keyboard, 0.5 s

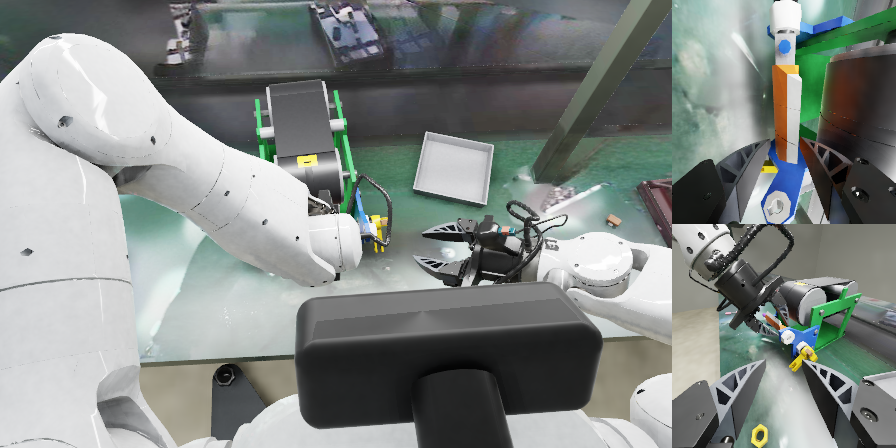R 156 702 357, -83 41 37, 41 0 91, 46. L -2 748 420, 8 83 55, -13 -54 83, 46. Camera 872, 0 87 50, 100 0 0

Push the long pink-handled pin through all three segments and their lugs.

L> a2 r21 s15
